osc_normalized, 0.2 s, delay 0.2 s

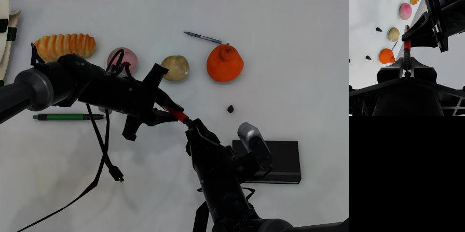R 290 -20 187, 90 24 -37, 25 41 88, 13. L 342 27 156, 10 -71 -70, -70 45 -55, 14. Camera -1 6 841, 44 2 -90, 0 -100 -3

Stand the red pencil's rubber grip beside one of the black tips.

[-0.019, -0.020, 0.015, 0.000, 0.000, 0.000, 1.00, -0.005, -0.007, 0.003, -0.004, 0.001, -0.013, 1.00]
